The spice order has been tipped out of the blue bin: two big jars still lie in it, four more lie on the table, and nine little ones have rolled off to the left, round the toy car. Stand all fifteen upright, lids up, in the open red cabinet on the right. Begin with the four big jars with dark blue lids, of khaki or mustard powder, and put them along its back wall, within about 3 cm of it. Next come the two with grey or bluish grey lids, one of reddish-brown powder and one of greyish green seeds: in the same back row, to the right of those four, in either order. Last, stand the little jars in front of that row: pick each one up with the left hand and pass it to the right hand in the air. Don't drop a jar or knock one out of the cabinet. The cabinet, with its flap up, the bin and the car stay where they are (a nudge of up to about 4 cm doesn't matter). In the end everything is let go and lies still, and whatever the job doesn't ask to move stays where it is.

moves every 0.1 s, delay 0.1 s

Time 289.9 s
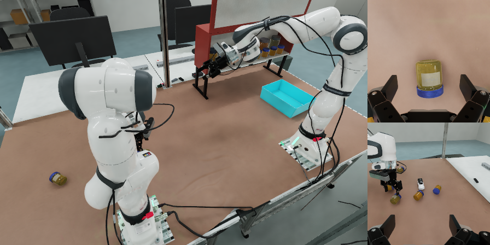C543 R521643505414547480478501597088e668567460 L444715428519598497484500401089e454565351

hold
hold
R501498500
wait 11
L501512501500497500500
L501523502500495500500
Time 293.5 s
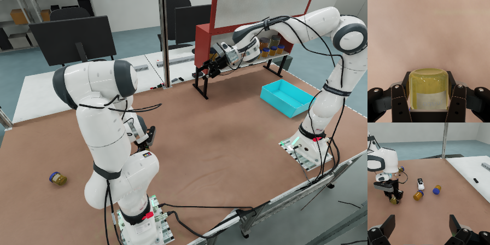C543 R521643505414547480478500598088e668567460 L445733429519598498491500400053e439571369

L501461501500496499490
L503447503499492498490
L510444510498479494490
L516446517496468491490
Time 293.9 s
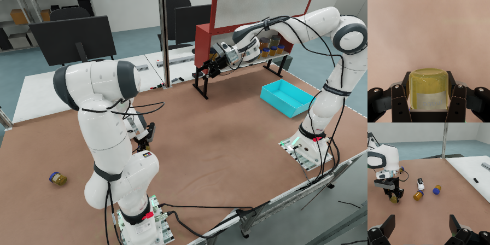C543 R521643505414547480478501598088e668567460 L446725431523597498500498400053e443569364

L522454522494459488490
L527462525492456485490
L530467528490455483490
L531469530488455481490
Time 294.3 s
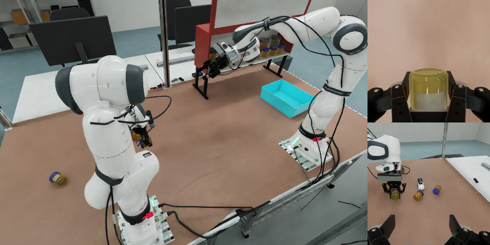C543 R521643505414547480478501598088e668567460 L452715439534594504542488410053e448567358

L532468531486456480490
L532468533485456479490
L532468534484457478490
L532469535483457477490
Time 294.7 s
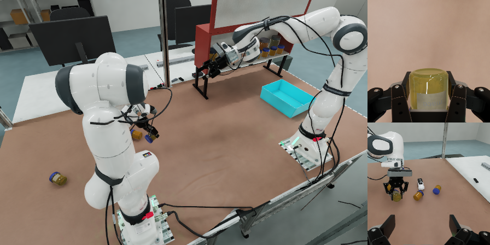C543 R521643505414547480478501598088e668567460 L460707447547588509574466441053e448567359

L533468535481459476490
L533468535480459475490
L533466536479461474490
L533465536479461473490
